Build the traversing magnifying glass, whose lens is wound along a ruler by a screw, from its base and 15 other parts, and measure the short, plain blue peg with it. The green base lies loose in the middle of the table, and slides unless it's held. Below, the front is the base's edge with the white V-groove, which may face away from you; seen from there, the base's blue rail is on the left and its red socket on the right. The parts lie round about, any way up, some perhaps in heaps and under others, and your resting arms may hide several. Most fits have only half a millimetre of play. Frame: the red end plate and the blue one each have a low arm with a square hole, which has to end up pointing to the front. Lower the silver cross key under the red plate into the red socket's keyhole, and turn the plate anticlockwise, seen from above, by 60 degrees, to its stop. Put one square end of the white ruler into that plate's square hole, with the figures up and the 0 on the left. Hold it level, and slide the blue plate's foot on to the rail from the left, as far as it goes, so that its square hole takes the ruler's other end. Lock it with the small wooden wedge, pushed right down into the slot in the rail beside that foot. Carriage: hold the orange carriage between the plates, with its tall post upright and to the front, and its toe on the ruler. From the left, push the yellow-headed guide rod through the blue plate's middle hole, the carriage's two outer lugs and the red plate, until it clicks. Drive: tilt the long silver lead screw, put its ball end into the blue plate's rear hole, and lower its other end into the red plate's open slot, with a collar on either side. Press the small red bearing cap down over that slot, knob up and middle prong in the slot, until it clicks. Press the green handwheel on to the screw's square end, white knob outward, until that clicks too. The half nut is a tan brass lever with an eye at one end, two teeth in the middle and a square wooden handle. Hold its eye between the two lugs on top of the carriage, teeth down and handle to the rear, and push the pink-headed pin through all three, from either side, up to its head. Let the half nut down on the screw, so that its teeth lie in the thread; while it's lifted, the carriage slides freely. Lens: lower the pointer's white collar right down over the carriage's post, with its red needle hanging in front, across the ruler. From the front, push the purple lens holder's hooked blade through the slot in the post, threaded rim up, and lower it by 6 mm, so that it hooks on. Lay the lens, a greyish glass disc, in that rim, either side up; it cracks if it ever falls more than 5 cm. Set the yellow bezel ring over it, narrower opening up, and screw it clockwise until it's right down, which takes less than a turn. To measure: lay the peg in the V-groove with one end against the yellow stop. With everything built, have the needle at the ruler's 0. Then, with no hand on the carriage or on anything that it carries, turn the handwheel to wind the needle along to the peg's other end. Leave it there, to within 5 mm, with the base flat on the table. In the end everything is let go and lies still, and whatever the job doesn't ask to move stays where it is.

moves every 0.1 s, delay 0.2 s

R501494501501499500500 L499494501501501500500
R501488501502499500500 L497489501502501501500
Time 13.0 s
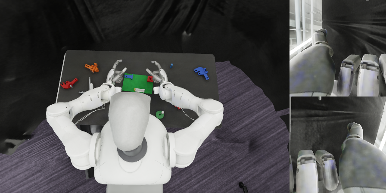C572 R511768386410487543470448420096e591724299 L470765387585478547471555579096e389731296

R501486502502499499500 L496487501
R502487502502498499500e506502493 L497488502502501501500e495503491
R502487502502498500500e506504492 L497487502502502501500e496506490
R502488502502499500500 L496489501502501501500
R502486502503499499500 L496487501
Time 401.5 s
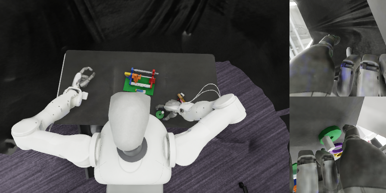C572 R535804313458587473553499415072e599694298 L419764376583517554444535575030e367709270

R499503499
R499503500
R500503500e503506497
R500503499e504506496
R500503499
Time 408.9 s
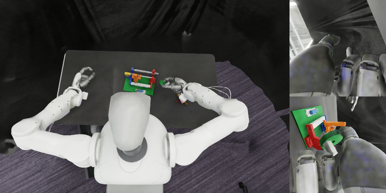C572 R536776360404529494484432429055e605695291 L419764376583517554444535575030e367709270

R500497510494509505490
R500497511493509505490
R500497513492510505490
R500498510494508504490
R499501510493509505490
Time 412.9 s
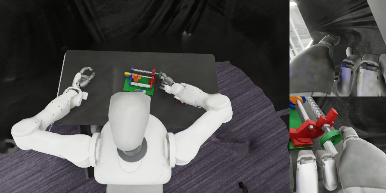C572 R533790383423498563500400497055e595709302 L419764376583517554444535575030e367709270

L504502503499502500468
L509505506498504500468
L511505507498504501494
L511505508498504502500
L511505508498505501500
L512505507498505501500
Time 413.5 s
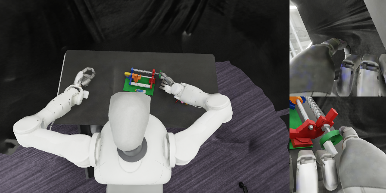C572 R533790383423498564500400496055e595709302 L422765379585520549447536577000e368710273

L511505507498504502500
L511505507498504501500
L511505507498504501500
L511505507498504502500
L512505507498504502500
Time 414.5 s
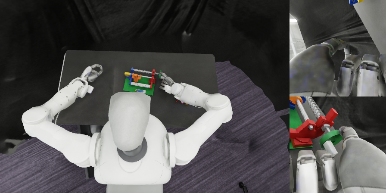C572 R533790383423498564500400496055e595709302 L434771386590527533458539582000e374712285

L512506506498504502500
L512506505498504502500
L512505505498504502500
L512505506498504502500
L512505506498504501500
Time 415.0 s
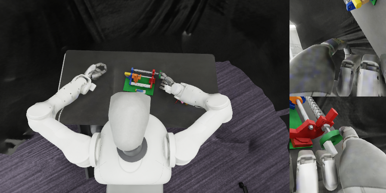C572 R533790383423498564500400496055e595709302 L440774388591532526462541583000e377713291

L512506504497504502500
L512506504497504502500
L513506505498504502500
L513506504498504502500
L512506504497504502500
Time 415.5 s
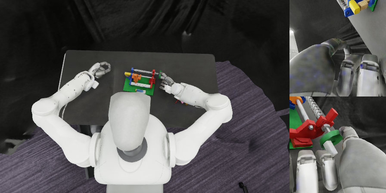C572 R533790383423498564500400496055e595709302 L447777391592536518467543584000e381713296

L512506504497504502500
L512505504498503502500
L512506503498503502500
L513507503497504502500
L513506503497504503500
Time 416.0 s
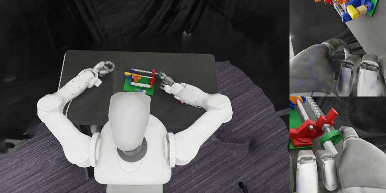C572 R533790383423498564500400496055e595709302 L453780393591540510471546584000e386714301

L513506502498504503500
L512506502498504502500
L512507503497503502500
L511506502497503502500
L512506501497503502500
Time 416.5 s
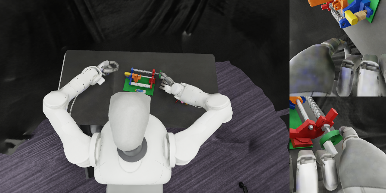C572 R533790383423498564500400496055e595709302 L459783394590544502474548584000e391715306

L512507501497503503500
L513507501497504503500
L513507501497504503500
L512506500497503502500
L511506500498503502500
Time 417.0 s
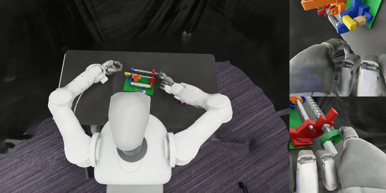C572 R533790383423498564500400496055e595709302 L466787395587549494477551583000e397716310

L510506501498503502500
L506504500
L506503499498501501500
L507504499498502502500
L507504499498502502500
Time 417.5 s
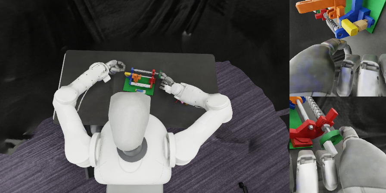C572 R533790383423498564500400496055e595709302 L470790395585551489479553582000e402717313

L506504500
L506503500499502501500
L505503499
L505503499499501501500
L504503500498501501500
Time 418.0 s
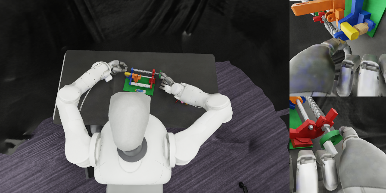C572 R533790383423498564500400496055e595709302 L474791394583553485480555581000e405717314

L504502500
L504502499499501501500
L503502499
L503502500499501501500
L503502500
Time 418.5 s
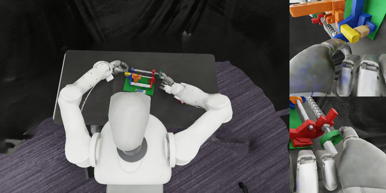C572 R533790383423498564500400496055e595709302 L476792394582554482480556580000e407717315

L503502499
L503503499499501501500
L503503500
L504502499499501501500
L503502499
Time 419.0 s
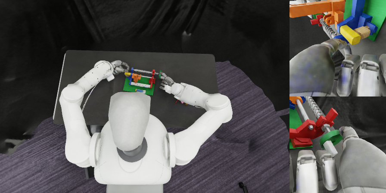C572 R533790383423498564500400496055e595709302 L477793394581555481481557580000e409718316

L503502500499501501500
L502501500
hold
hold
hold
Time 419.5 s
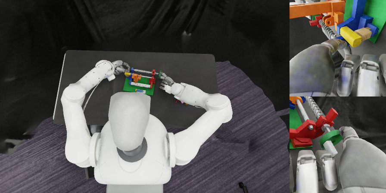C572 R533790383423498564500400496055e595709302 L478794394580556479481558579000e411718316

hold
L502501499
L503501499
L503501500
L502501500
L503500500500501500500
L503500500
L504501499
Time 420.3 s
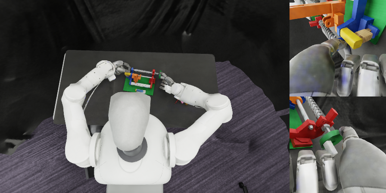C572 R533790383423498564500400496055e595709302 L479795394580556478481558579000e411718316

L503501500
L501500500
hold
hold
hold
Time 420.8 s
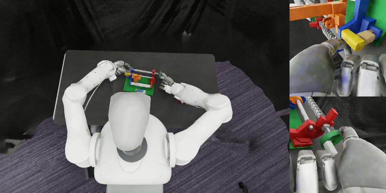C572 R532790383423498564500400496055e595709302 L481795393580556478482558579000e412719317

hold
R499499500
R497499500500501501490
R496499501
R496499500501501500490
R498499500
R498500500
R497500501
R497500501
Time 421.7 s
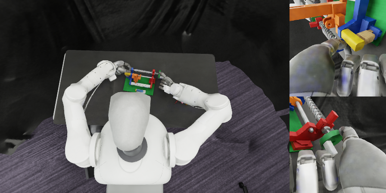C572 R531790384424497565500400495055e595709302 L481795393580556478482558579000e412718317

R497500500
R497500500
R497500500
R497500500
R496500500
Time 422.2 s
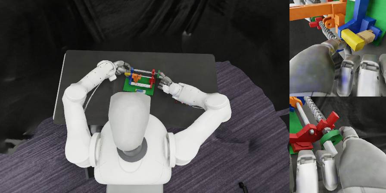C572 R530790384424497565500400495055e594709303 L481795393580556478482558579000e412718317

R497500500
hold
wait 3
R497500500
R495500500
R497500500
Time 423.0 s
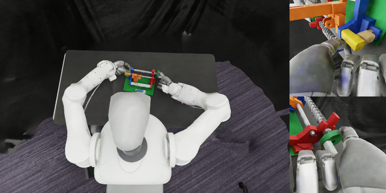C572 R529790384424497565500400495055e594710303 L481795393580556478482558579000e412718317

R497500500
R496500500
R497500500
R497500500
R497500500
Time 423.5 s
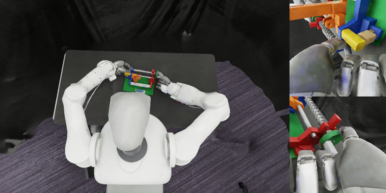C572 R527790384424497565500400495055e593710304 L480795393580556478482558579000e412718317

R497500500
R498500500
R497500500
R497500501
R497500501
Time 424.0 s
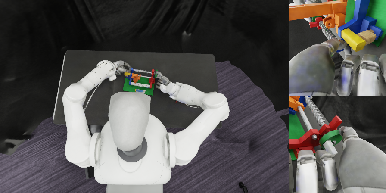C572 R526790385424497565500400495055e592710305 L480795393580556478482558579000e412718317

hold
R498500500
R497500500
R497500500
R497500500
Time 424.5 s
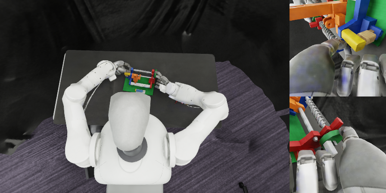C572 R524790385424497565500400495055e592710305 L480795393580556478481558579000e412718317

R498500499
R498500499
R498499499
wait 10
R498500499500499501521
R498500499500499501521
R498500499500499500518
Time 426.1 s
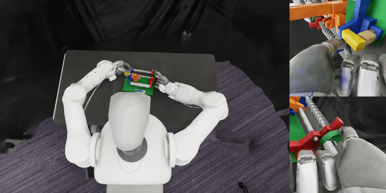C572 R524790385424497565500400495055e591711305 L480795394580556478481558579000e412718317

hold
hold
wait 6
R502498499
R504497497
R505498497
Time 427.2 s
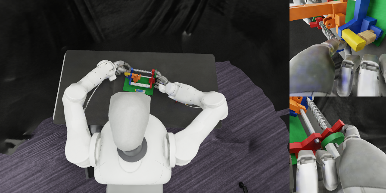C572 R523790385424497564500400495070e592711305 L480795394580556478481558579000e412718317

R504498497
R503498497
R503498498
R503498498
R503499498
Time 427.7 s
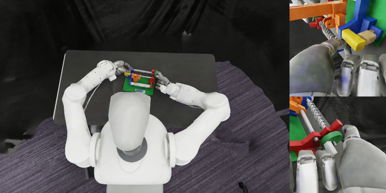C572 R525788383424497564500400495070e593709304 L480795394580556478481558579000e412718317

R503499498
R502499498
R502499498
R502498498
R502498498
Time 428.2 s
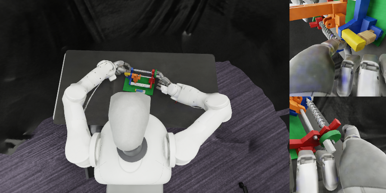C572 R527788382424497564500400495070e595709303 L480795394580556478482558579000e412718317

R502499498
R502499498
R502499499
R503499499
R502499499
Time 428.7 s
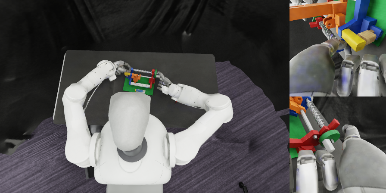C572 R528787381424497564500400495070e596708302 L480795394580556478482558579000e412718317

hold
hold
hold
R502501494499497497460
R505502489499494494460
R508501489499493493481
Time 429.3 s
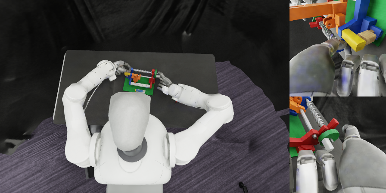C572 R528787380423498564499400496058e596707301 L480795394580556478482558579000e412718317

R507501490499494494500
R506501490499495494500
R507502489499494493500
R507502488499494493500
R506501490499495494500
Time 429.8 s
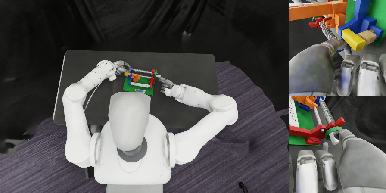C572 R531788374416509554488401497028e599703299 L480795394580556478482558579000e412718317

R506501490499494494500
R507502489499493494500
R507502489499494493500
R506501490500495494500
R506501490500494494500
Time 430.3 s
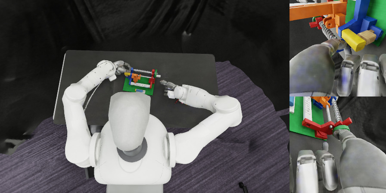C572 R534789368412521543476403497028e601699296 L480795394580556478482558579000e412718317

R507502488499494493500
R507501488499494493500
R506501490499494494500
R506501491499494494500
R507502489499494493500
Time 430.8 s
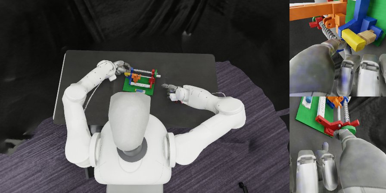C572 R537789362411532533465407495028e603696294 L480795394580556478482558579000e412718317

R507502488499494493500
R506501490499494495500
R506501493500494495500 L494500501
R506501493500494494500 L488500502
R507501493500494494500 L485500502
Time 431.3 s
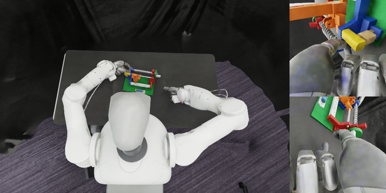C572 R540790356412543521455411492028e604693292 L480795393580556478482558579000e412718317

R507501493500494494500 L486500502
R504500495500496497500 L490500502
R503500498500497498500 L493496500501499500500
R504501498500497497500 L492491497502498499500
R504501499500496497500 L489489498502497499500
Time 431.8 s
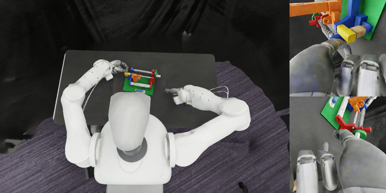C572 R543791353415551513448415488028e604691291 L475794394580556478482558579000e409718316

R504500499500496497500 L489489498502497499500
R504500499501496497500 L491489498502496498500
R504500498501496497500 L490490498502496498500
R504501498500496497500 L490489498502497499500
R502500499500497499500 L493492499
